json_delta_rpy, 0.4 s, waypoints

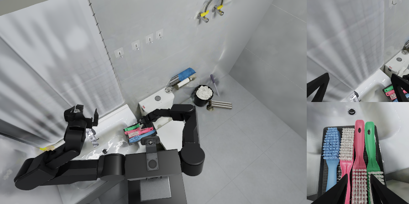R 380 72 78, -14 64 -76, 97 23 1, 38. L 265 308 680, 93 0 -36, -11 -96 -28, 99. Camera -119 -8 1383, 49 -3 -87, -10 -100 -2

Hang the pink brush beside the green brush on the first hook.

{"right": {"position": {"x": -2.5, "y": 4.6, "z": -45.3}, "rotation": {"roll": 0.0, "pitch": 0.1, "yaw": -0.1}}}
